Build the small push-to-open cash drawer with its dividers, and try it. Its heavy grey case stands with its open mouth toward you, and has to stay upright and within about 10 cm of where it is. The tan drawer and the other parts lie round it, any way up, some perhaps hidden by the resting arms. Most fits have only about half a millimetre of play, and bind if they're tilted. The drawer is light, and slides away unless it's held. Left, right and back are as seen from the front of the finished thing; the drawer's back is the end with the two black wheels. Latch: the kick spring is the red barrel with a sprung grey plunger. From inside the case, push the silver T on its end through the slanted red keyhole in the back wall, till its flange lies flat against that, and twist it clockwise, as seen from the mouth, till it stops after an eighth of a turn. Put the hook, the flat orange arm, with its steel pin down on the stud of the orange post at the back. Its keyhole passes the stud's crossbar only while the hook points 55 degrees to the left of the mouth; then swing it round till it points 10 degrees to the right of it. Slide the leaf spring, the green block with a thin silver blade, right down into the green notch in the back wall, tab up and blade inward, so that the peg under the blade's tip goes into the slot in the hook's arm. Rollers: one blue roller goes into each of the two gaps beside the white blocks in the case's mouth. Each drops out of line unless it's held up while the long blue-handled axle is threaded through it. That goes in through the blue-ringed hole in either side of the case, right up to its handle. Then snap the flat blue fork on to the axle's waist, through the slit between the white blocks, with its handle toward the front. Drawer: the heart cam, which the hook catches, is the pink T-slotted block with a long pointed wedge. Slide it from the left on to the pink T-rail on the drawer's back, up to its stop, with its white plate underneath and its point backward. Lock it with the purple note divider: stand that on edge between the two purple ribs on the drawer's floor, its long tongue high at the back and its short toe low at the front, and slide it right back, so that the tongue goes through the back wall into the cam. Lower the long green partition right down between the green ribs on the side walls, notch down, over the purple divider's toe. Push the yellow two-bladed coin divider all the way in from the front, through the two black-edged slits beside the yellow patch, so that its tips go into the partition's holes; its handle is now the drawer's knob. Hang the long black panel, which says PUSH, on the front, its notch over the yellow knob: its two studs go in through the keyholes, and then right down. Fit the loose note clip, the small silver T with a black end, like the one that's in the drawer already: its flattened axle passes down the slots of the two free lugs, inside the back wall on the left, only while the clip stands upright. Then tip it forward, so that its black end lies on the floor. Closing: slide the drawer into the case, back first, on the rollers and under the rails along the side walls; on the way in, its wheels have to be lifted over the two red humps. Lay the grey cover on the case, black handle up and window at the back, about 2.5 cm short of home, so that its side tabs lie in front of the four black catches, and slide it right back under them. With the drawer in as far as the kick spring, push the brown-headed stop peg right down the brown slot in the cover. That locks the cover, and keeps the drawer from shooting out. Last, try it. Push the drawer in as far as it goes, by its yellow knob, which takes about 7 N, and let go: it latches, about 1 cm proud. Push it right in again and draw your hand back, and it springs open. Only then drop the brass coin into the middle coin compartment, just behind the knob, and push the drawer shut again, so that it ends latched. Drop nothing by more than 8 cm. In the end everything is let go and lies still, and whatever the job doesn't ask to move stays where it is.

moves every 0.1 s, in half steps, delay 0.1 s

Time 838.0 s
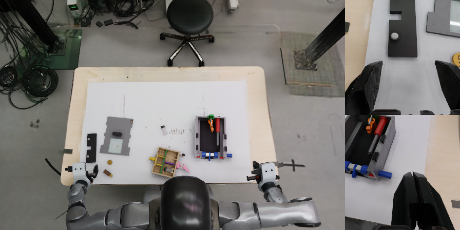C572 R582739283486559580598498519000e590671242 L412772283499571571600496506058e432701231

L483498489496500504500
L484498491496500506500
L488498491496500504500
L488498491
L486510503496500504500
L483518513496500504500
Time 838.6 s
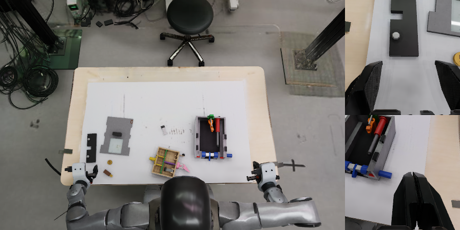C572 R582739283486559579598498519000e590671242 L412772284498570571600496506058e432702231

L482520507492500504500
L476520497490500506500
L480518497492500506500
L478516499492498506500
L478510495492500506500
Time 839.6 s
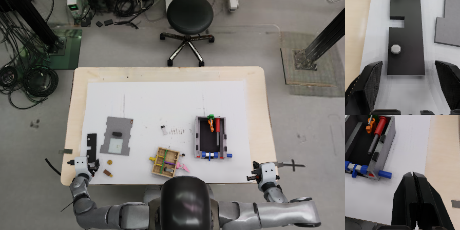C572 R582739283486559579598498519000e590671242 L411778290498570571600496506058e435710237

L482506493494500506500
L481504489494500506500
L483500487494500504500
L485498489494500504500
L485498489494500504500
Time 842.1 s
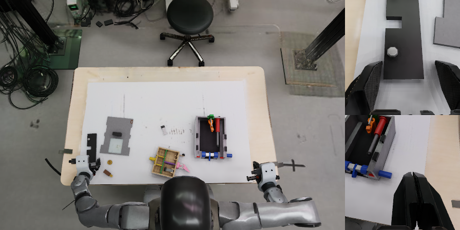C572 R582739283486559579598498519000e590671242 L411779291499571571600496506058e436711239

L477500485494498506500
L479502487494498504500
L483500489496498504500
L483498489496500504500
L485498489496500504500
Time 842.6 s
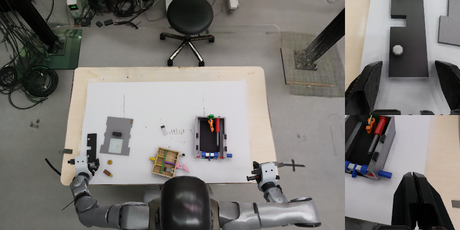C572 R582739283486559579598498519000e590671242 L410779291498571570600496507058e436711239

L485498489494500504500
L486498491496500504500
L485498489496500504500
L481498489496498506500
L485498489496500504500
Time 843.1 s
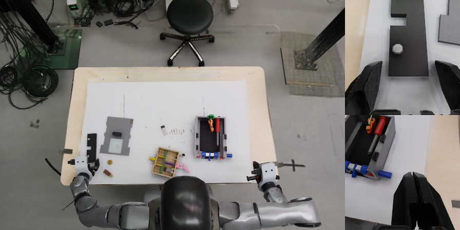C572 R582739283486559579598498519000e590671242 L410779291498571570600496507058e436712239

L485498489496500504500
L485498489494500504500
L485498489494500504500
L485498489494500504500
L481496489496500506500
L483496489496500504500
L483496489496500504460
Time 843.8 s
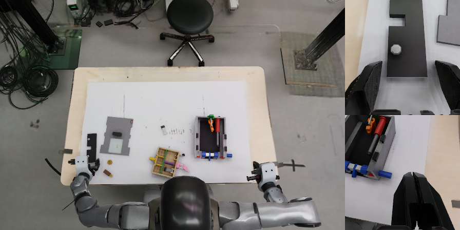C572 R582739283486559579598498519000e590671242 L411779291498571570600496506058e436711239

L483498489494500504460
L483498489494500506460
L483498489494498506460
L483498489496498504460
L483498487496500504460
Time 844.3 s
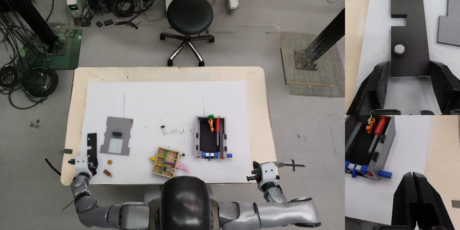C572 R582739283486559579598498519000e590671242 L411779291498571570600496507042e436711239

L483498487494500504490
L483498489494500504490
L485498489494500504490
L483498489496500504490
L485498489496500504490
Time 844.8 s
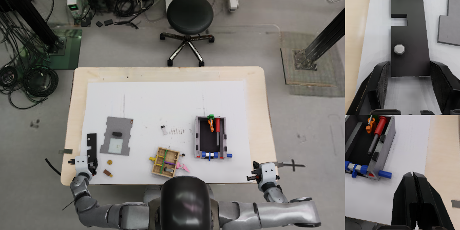C572 R582739283486559579598498519000e590671242 L410779291498571570600496506042e436711239

L483498489496500504490
L485498489494500504490
L483498489494500504490
L485498489494500504490
L483498489496498504490
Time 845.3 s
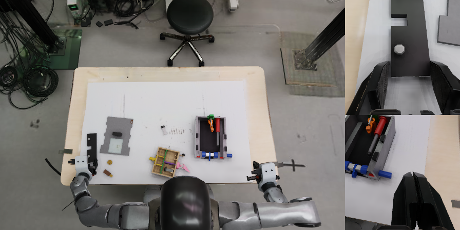C572 R582739283486559579598498519000e590671242 L410779291498571570600496506042e436712239

L485498489496498504490
L485498489494500504490
L485498489494500504490
L483498487494500504490
L483498487496500504490
R522502505496486506527 L490480492
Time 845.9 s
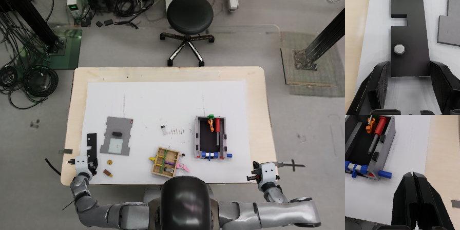C572 R582739283486559579598498519000e590671242 L410779291498571570600496506042e436711238

R545502510493472514527 L496464496500502502490
R547508516491466516519 L511454487504514502490
R533512518491466516500 L517446485512524507490
R507520516487464517500 L519442483517532515490
R493522518487464515500 L527448483517536515490
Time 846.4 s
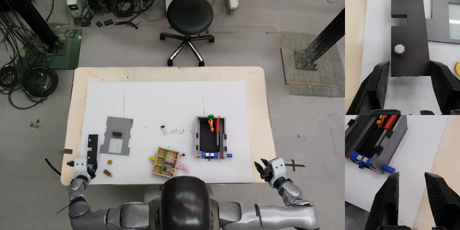C572 R587741285462560570591512539027e591675240 L413772288503569572600498497042e433704234

R477524517485462513500 L533452486517540517490
R467526514482460511500 L535456486517540519490
R461522514482460509500 L541460488517542519490
R457518514482460507500 L543464486515540519490
R451514512482460507500 L545466484515540519490
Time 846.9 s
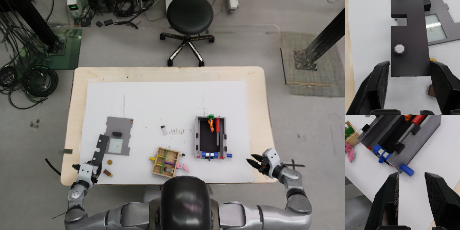C572 R579747288436560549574528562027e592686240 L422763286518559579595510470042e431700230

R448512508480460505500 L549468484513540517490
R442508509480460505500 L549472484513540517490
R438506509480462505500 L551472486513540519490
R438500509482462501500 L555476485513540519490
R434496507480462501500 L557478485511542518490
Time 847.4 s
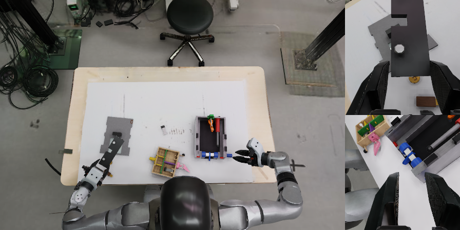C572 R565750290422560518549542576027e591693248 L434755284534551579581527448042e431696229

R428490507480462499500 L559480485511542518490
R422488506480462499500 L559482487513540517490
R422482506482462495500 L560480491513538517490
R424478506482464493500 L560484491511538518490
R446480505488476493500 L540492492507528514490
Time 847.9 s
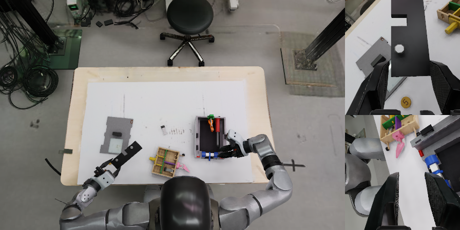C572 R548748291422560485527554580027e586697259 L448750283551546572559542431042e430693231

R444478505488478493500 L538496492507524514490
R436474505488476493500 L540494496509524514490
R434472509492476492500 L540492496507524514490
R438474505492480490500 L540494496507524514490
R432472505489480488500 L542494500509526514490
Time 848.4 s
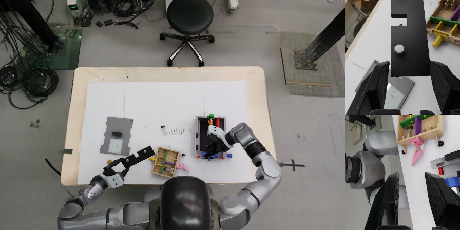C572 R534745291430562464516563576027e578697270 L459747283561545565542551425042e429690233

R426468506492480490500 L542494500509526514490
R424474506491484488500 L542496500509526516490
R424478506493490488500e436480545 L546496502509526516490
R426480508495492488500e434480541 L546496502509526514490
R422478506494494492500 L548498504509526514490
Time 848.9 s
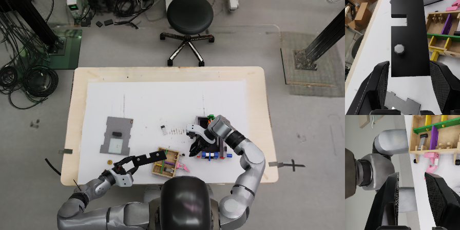C572 R517742290444565448512568572027e564696281 L471745284571544555521561424042e429689235

R422480504494494492500 L548500504507524514490
R426480506496494494500 L546502506507522514490
R448480510500496496500 L532504504505516512490
R473482511 L528504505504514510490
R476474505502496508500 L538498498504516504490
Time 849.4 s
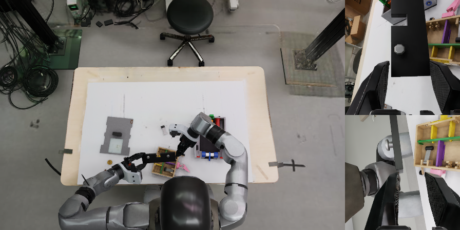C572 R507743290451567444517571569027e552695285 L478745287573548549507566425042e429690237

R474470501503494512500 L544494494502518502490
R474472505505494512500 L538494494502516502490
R482476509504498508500 L524500499500512504490
R478474505504496510500 L524498495500510500490
R476472503505494512500 L526496491500512498490
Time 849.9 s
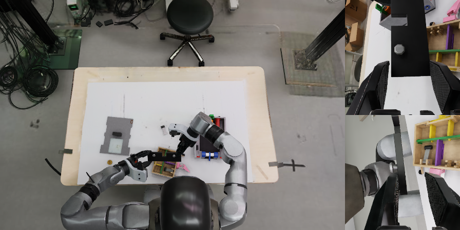C572 R507743290452567444518571568027e551695285 L484745289574549545499568427042e430694238

R474470501505494512500e492478506 L527496489500512498490
R474470501505494514500e492478506 L529494487500514498490
R470468499503494516500 L531492486500514498490
R466468500503492516500 L529492485500512496490
R464466500503492516500 L525490483500510494490
